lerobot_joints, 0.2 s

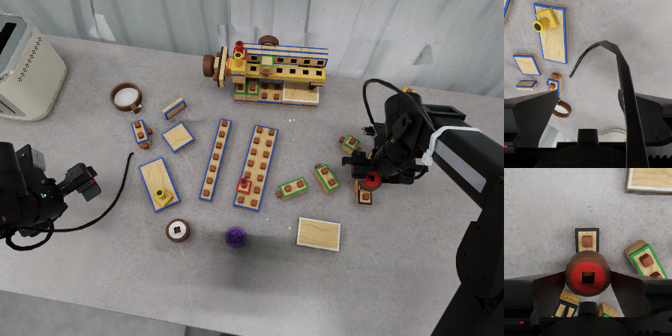R joints 1 125 87 -50 0 2, 403 -249 73, -1 2 -100, 3 100 2, 51. L joints 21 74 46 -37 10 -18, 281 332 179, 40 -1 -91, -55 80 -25, 70. Camera 134 1 757, 37 3 -93, 8 -100 0
{"right_j1.pos": 0.9, "right_j2.pos": 125.4, "right_j3.pos": 87.2, "right_j4.pos": -50.2, "right_j5.pos": -0.1, "right_j6.pos": 2.2, "right_grip.pos": 55, "left_j1.pos": 21.5, "left_j2.pos": 74.1, "left_j3.pos": 46.2, "left_j4.pos": -37.2, "left_j5.pos": 10.2, "left_j6.pos": -17.6, "left_grip.pos": 75}

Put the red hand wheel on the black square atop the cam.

{"right_j1.pos": 0.9, "right_j2.pos": 125.6, "right_j3.pos": 87.2, "right_j4.pos": -50.0, "right_j5.pos": -0.1, "right_j6.pos": 2.3, "right_grip.pos": 11, "left_j1.pos": 21.5, "left_j2.pos": 74.1, "left_j3.pos": 46.2, "left_j4.pos": -37.2, "left_j5.pos": 10.2, "left_j6.pos": -17.6, "left_grip.pos": 76}
